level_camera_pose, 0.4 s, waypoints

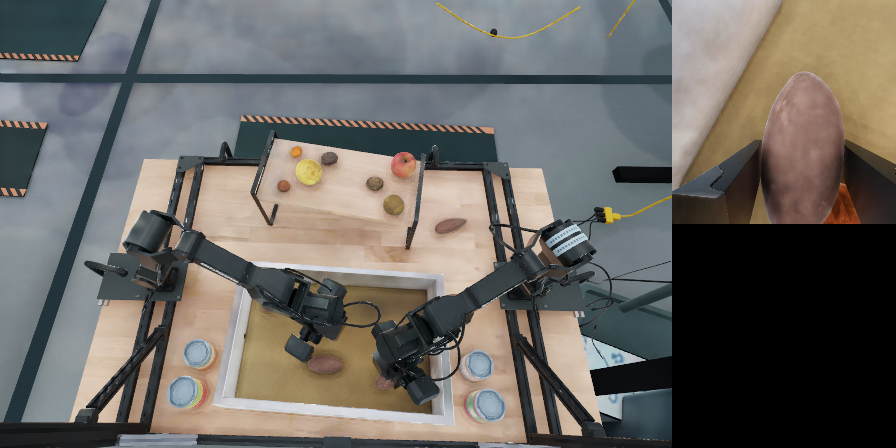R 132 967 94, -27 87 -41, -44 27 86, 39. L -15 964 204, 41 91 -10, 50 -14 86, 23. Camera 1013, 0 89 45, 100 0 0
R533742274473587459456527586039 L496741301541591490550486586023

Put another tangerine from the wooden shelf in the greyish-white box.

R533747271473587458455527585033 L497747301544589490550486586016
